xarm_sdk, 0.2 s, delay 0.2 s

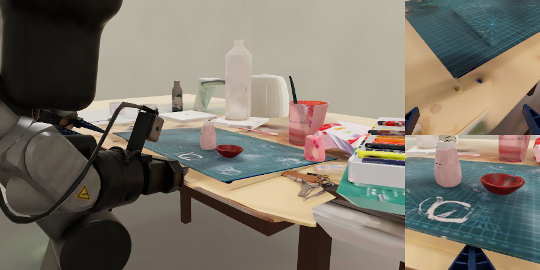R 167 -153 6, 90 41 -16, 41 -91 0, 0. L 94 228 15, 78 -53 -33, -56 -83 0, 94. Camera -142 -729 222, 51 83 -22, 85 -52 0
right.set_servo_cartesian([167.2, -153.4, 5.8, 178.9, -80.6, 25.6])
right.set_gripper_position(0)
left.set_servo_cartesian([94.2, 228.4, 14.8, 179.8, -70.9, -33.8])
left.set_gripper_position(787)

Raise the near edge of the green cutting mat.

right.set_servo_cartesian([171.5, -152.5, 9.1, 179.6, -80.7, 25.1])
left.set_servo_cartesian([94.4, 228.5, 14.9, 179.8, -71.0, -33.7])
left.set_gripper_position(782)
